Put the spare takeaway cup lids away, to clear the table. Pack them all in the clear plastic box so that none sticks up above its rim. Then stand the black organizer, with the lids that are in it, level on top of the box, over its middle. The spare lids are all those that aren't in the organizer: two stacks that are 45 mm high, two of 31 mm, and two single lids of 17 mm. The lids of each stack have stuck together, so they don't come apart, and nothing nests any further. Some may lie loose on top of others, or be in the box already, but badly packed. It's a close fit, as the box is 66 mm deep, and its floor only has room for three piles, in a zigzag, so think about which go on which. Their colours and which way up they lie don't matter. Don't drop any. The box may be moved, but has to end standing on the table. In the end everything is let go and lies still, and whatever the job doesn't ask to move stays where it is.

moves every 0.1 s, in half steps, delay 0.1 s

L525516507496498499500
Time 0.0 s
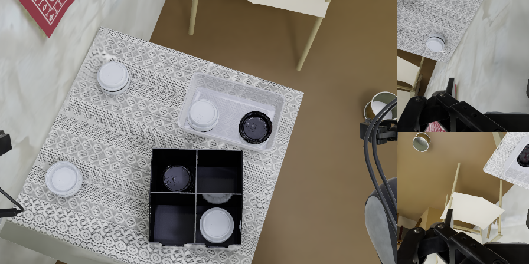C572 R584709324499588548400502493087e576664174 L405703318498585552400501494087e426666167

L550530516494494499500
L573544524493492497500
L565534524495492495500
L568536527495492495500
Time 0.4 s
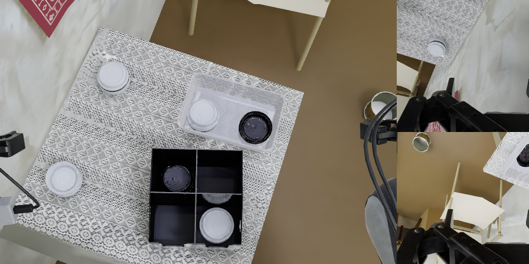C572 R584709324499588548400502493087e576664174 L410707319496587549400500492087e427664168

L574538528495490493500
L585544532493490493500
L570534528495492493500
L570536528495492493500
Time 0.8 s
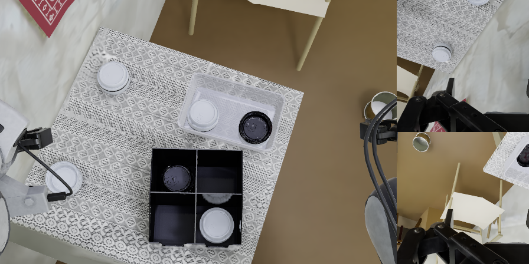C572 R584709324499588548400502493087e576664174 L419713322495589545401500488087e427660173

L574538530496490491500
L585542532494490491500
L570532528495492493500
L572532528495492493500
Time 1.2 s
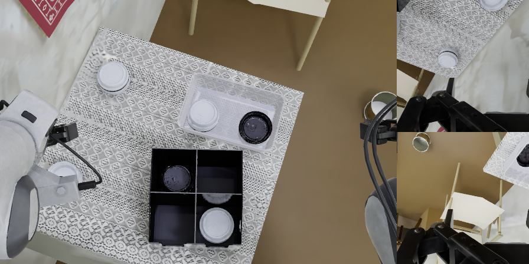C572 R584709324499588548400502493087e576664174 L428720325494591542401501484087e428655178

L578532531495490493500
L589536535493490493500
L574528530495492493500
L576530531494492491500
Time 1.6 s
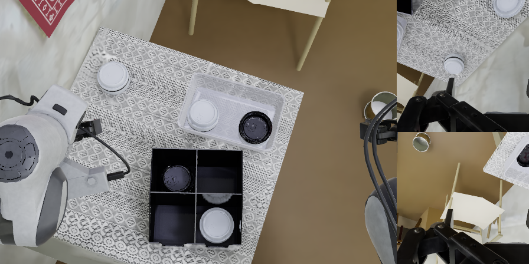C572 R584709324499588548400502493087e576664174 L437726327493592538402501480087e429650185

L579532533494490491500
L589538535494488491500
L576530531495492493500
L578532531493492493500
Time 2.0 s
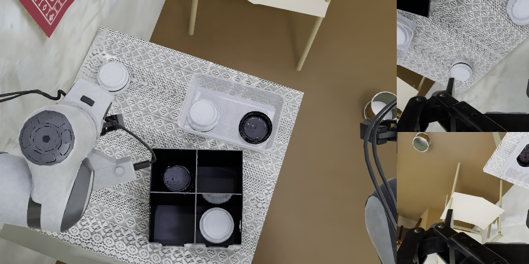C572 R584709324499588548400502493087e576664174 L447732330493594535403502476087e431646193

L579534533494490491500
L587538537492488490500
L569530531493490493500
L571532534493490493500
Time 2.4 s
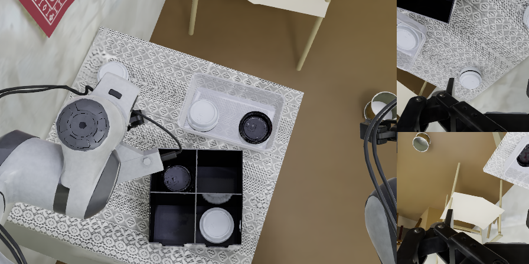C572 R584709324499588548400502493087e576664174 L457738333493595531404502473087e433642203

L574534537493488493500
L584540540493488493500
L569530535495490495500
L568534537495490495500
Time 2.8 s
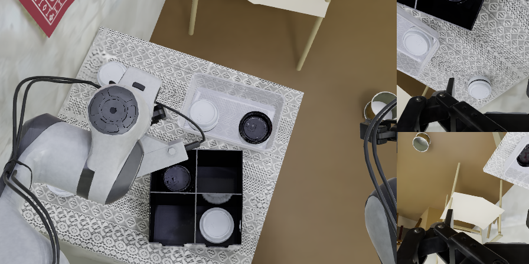C572 R584709324499588548400502493087e576664174 L467743335495596526405503468087e435640213

L570536540494490497500
L578540541494490497500
L564530537496492497500
L568532539495492495500
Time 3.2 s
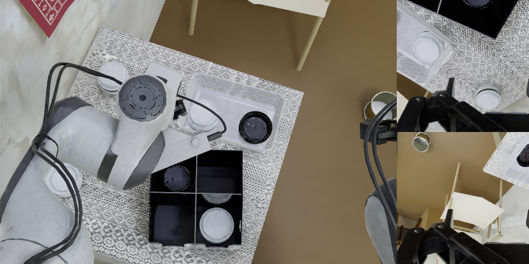C572 R584709324499588548400502493087e576664174 L476749338495597522407503464087e436638225

L572536540495490495500
L582540542493490495500
L569532535495492495500
L572536538493492495500
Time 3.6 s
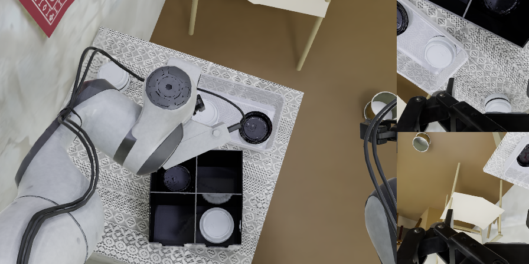C572 R584709324499588548400502493087e576664174 L486755341495598519408503461087e436639237

L574538538493490497500
L582542540493488497500
L567532531493490497500
L570536530491490496500
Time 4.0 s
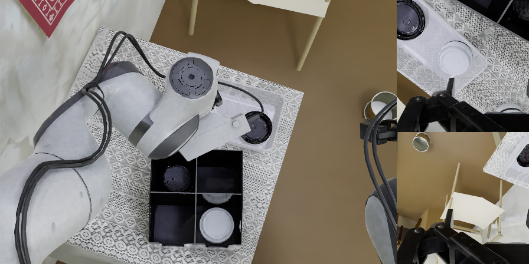C572 R584709324499588548400502493087e576664174 L495761345497599516410504457087e434641252

L574536530490490498500
L581540534490490500500
L565532531492492500500
L567536533492490500500
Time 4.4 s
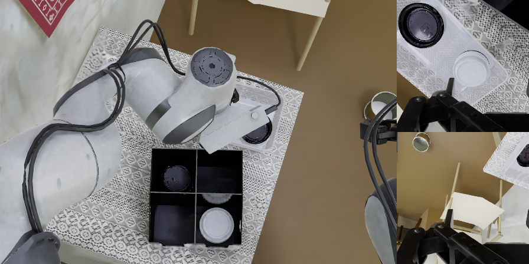C572 R584709324499588548400502493087e576664174 L505767348498599511411504454087e434646264

L569540535492490500500
L576544539492488500500
L561534532494490501500
L565536535494490501500
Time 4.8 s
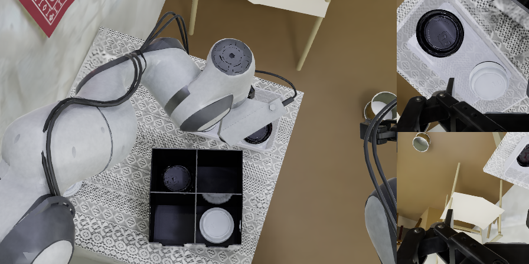C572 R584709324499588548400502493087e576664174 L515773351500600506414503450087e437653275

L562536536495490503500
L564534537495490503500
L561532534495492503500
L543522529497494504500
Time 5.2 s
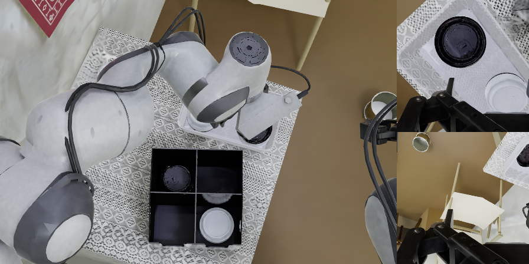C572 R584709324499588548400502493087e576664174 L524778353501600502416502446087e441660283

L530522526
L520522524
L514522521501496504500
L513520519
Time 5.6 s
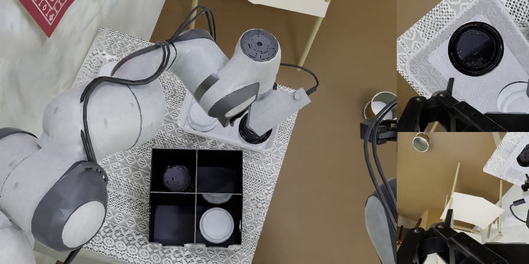C572 R584709324499588548400502493087e576664174 L529783355502600500416501445087e444666287

L511516518
L511514518503496505500
L511512516503496505500
L511512516503498505500
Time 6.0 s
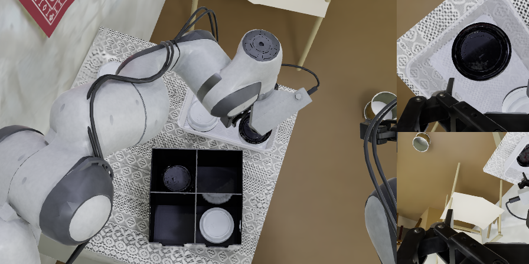C572 R584709324499588548400502493087e576664174 L530786356502600498417501444087e446668289

L509508516503498505500
L505504515503498505500
L501500515505498505500
L500496512505498505500
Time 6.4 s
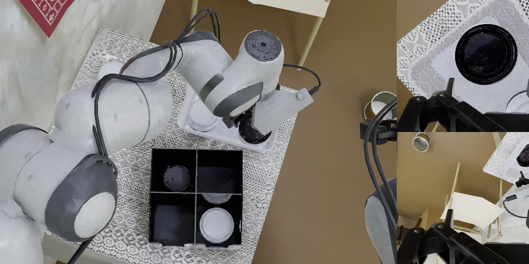C572 R584709324499588548400502493087e576664174 L531788356502600498417500444087e447670290

L500494512505498505500
L500494512505498505500
L500494510
L499496506
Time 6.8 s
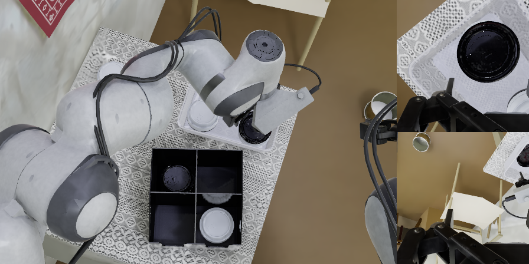C572 R584709324499588548400502493087e576664174 L531788357501600499418500443087e447670290

hold
hold
hold
hold
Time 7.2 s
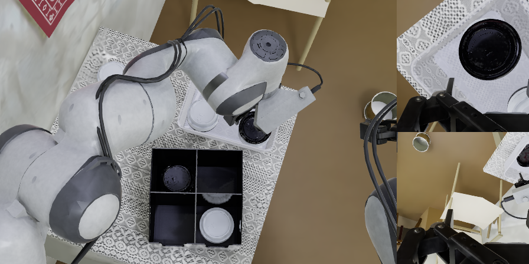C572 R584709324499588548400502493087e576664174 L531788358500600500418500443087e448670290

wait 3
L496522501
L493542505
L495558503
L502564500
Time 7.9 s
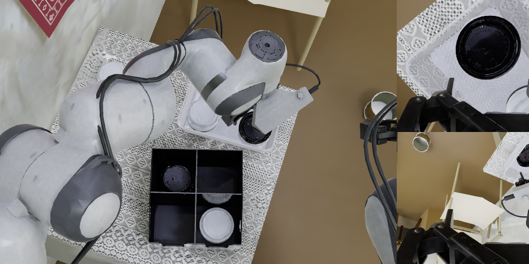C572 R584709324499588548400502493087e576664174 L530790358498600500418498443087e448671291

L510550500
L522532492
L527514489503500494500
L529504485503500494500
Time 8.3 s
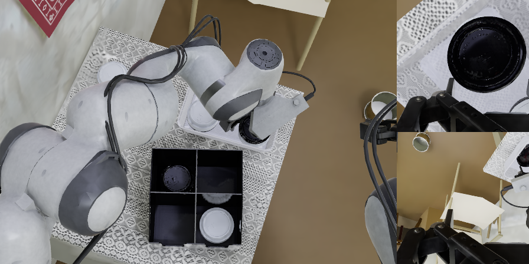C572 R584709324499588548400502493087e576664174 L529797356498600498418497443087e449674292

L522500490503500494500
L520500492503500494500
L516500493503500494500
L516500489503500494500
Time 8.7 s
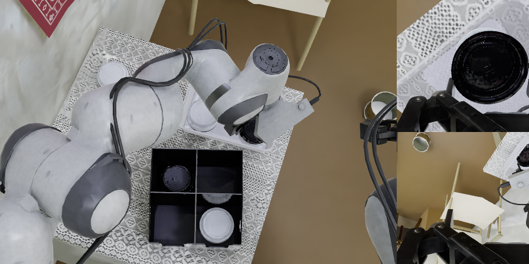C572 R584709324499588548400502493087e576664174 L532798354498600498418497443087e451675292

L517500487503500494500
L517500483503500494500
L515500487
L510500492
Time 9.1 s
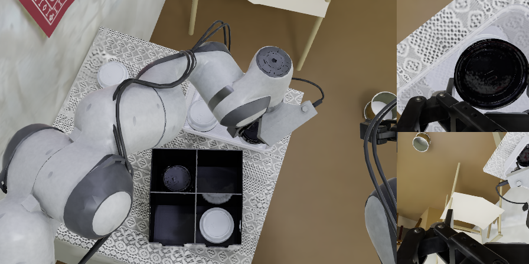C572 R584709324499588548400502493087e576664174 L534798353498600498418497444087e451675292

L505500495
L503500496
L503500496
L503500496
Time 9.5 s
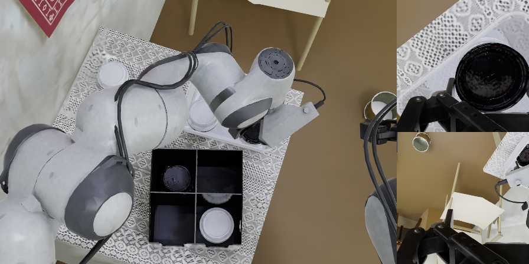C572 R584709324499588548400502493087e576664174 L535798352498600499417498444087e452675291

hold
L496498497
L494496499
L494494499
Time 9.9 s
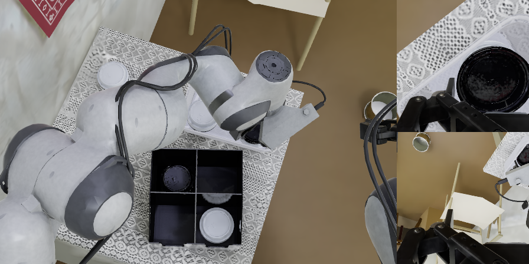C572 R584709324499588548400502493087e576664174 L535799352500600499417500444087e452674291

L496492499
L498494500
hold
hold
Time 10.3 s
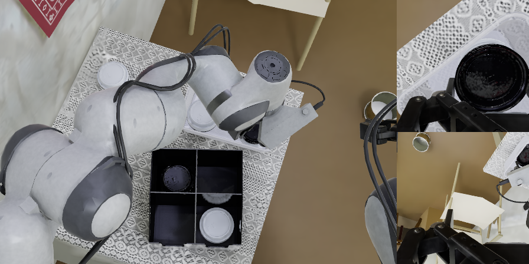C572 R584709324499588548400502493087e576664174 L535797352500600500417500443087e451673291

hold
hold
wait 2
L502502500500500500474
L502502500500500500474
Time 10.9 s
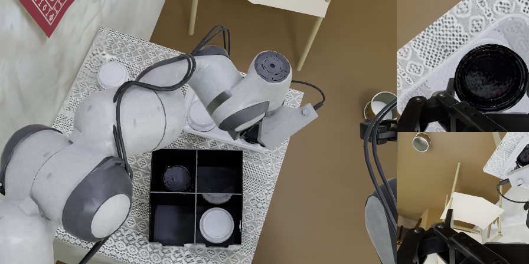C572 R584709324499588548400502493087e576664174 L535797352500600500417500444085e451673291

L502502500500500500478
L500504498500500500481
L500504498500500500481
L500504498500500500481
L500504498
L500504498
L500504498
L500504498
L500504498
L500504498
L500484500
L500466502
L494462511500516500490
L488460518500532500490
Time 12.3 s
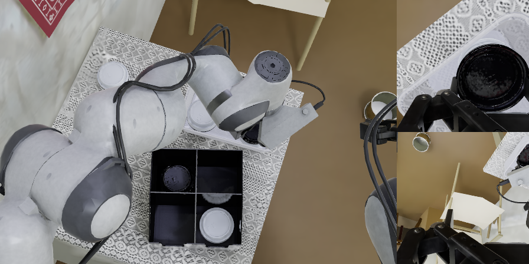C572 R584709324499588548400502493087e576664174 L535797352500600501417500444080e451673291

L481464525498546502490
L476470530498552502490
L473474534498554502490
L473476536498556502490
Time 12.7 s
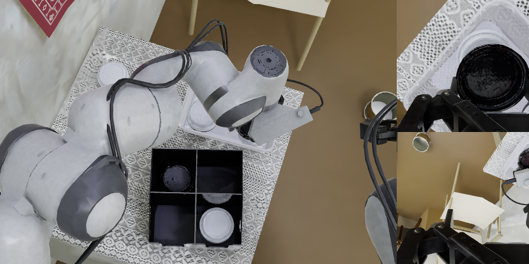C572 R584709324499588548400502493087e576664174 L533795355501600501408501461080e449672291

L474480538497558504490
L478482539497560504490
L482484541498560502490
L484488542498558502490
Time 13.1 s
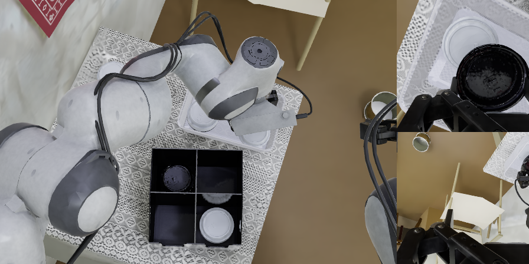C572 R584709324499588548400502493087e576664174 L528794359500600501401500488080e446672292

L484490542498554502490
L487490538498550502490
L489490535496542501490
L495488528496530501490
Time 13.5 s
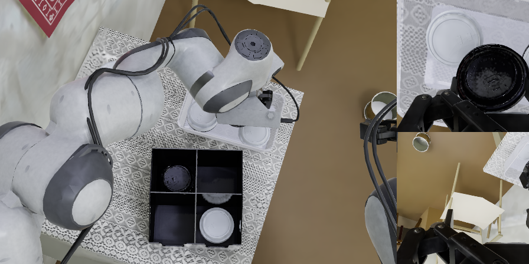C572 R584709324499588548400502493087e576664174 L526794363500600501401500513080e444674294

L497488526496528501490
L495488526498528502490
L493488527498530502490
L490488529498530500490
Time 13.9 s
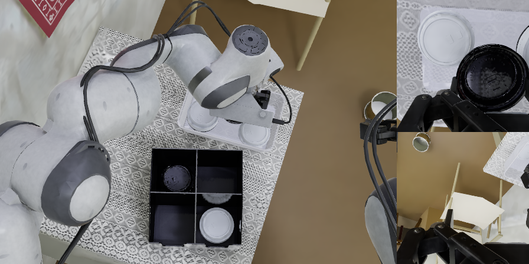C572 R584709324499588548400502493087e576664174 L525794365500600501404500526080e443675295

L493488525496522499490
L496488520496514501490
L499488516496510501490
L501488515498506502490
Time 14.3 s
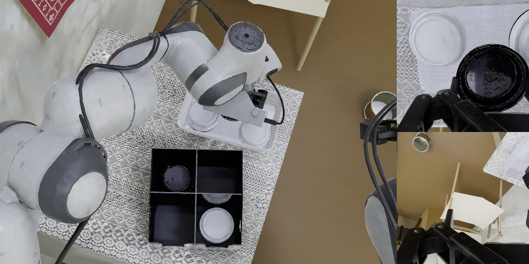C572 R584709324499588548400502493087e576664174 L523794366501600501406500535080e442676296

L502486513498506502490
L501486515
L502488513
L500494510
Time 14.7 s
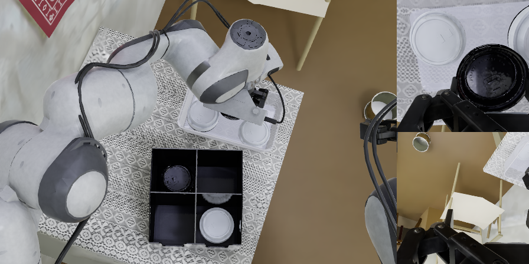C572 R584709324499588548400502493087e576664174 L524792367500600500407500537080e442676296

L499500504
hold
hold
hold
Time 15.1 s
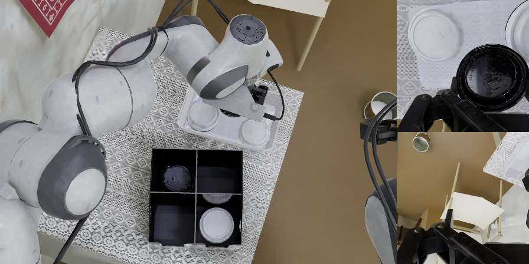C572 R584709324499588548400502493087e576664174 L524792368500600500407500537080e442677297

hold
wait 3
L500512502
L500524502
L499530504
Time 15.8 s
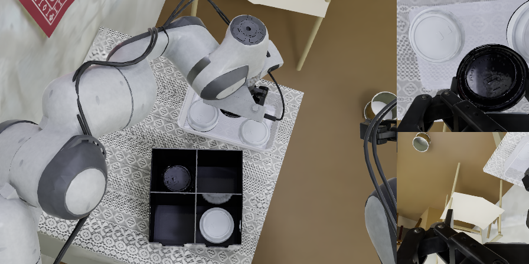C572 R584709324499588548400502493087e576664174 L524793368500600500407500538080e442678297

L501536504
L503534507
L506532509
L508528512
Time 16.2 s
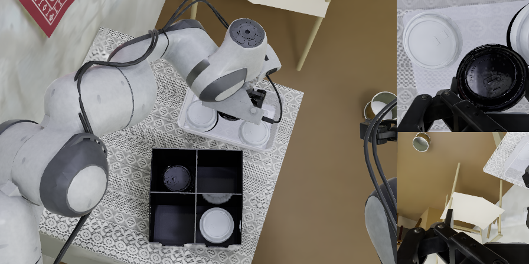C572 R584709324499588548400502493087e576664174 L523796367499600498407500538080e442679298

L510522512
L512522512
L512524514
L510520514
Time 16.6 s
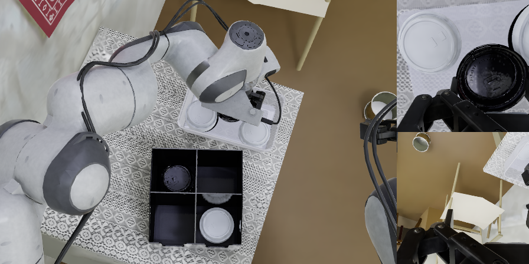C572 R584709324499588548400502493087e576664174 L522799367499600498407499538080e442681299

L510516512
L510512512
L510510512
L510508510
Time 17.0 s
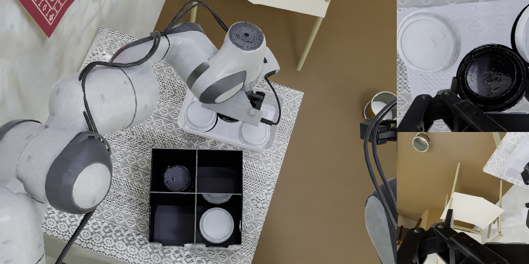C572 R584709324499588548400502493087e576664174 L522800368499600498407500538080e443682299

L510508510
L509508508
L505506505
L504502503
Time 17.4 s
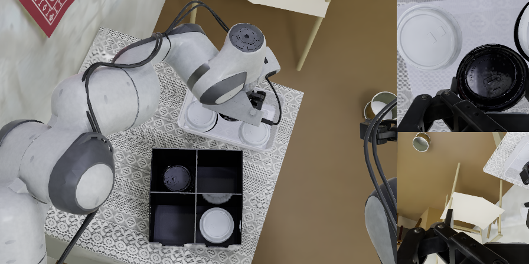C572 R584709324499588548400502493087e576664174 L523801369499600500408500538080e443682299

hold
hold
hold
hold
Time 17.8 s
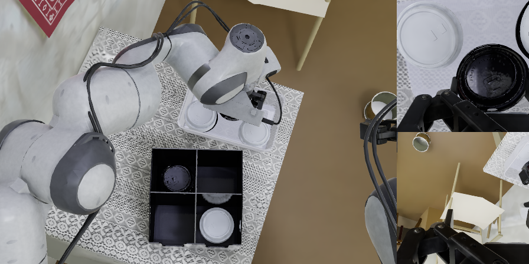C572 R584709324499588548400502493087e576664174 L524801369500600500407500538080e444682299

L498500498500500500514
L498500498500500500508
L498500498500500500508
hold
